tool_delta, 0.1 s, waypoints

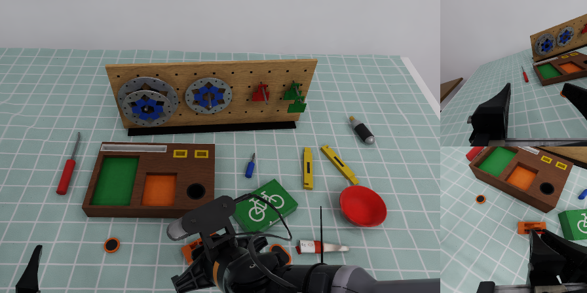R -6 500 188, -30 80 53, 87 0 49, 16. L -281 400 145, -7 25 96, 95 32 -2, 100. Camera 551, 2 78 63, 100 -3 0

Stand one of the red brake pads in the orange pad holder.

R492499504499498500484 L500500500
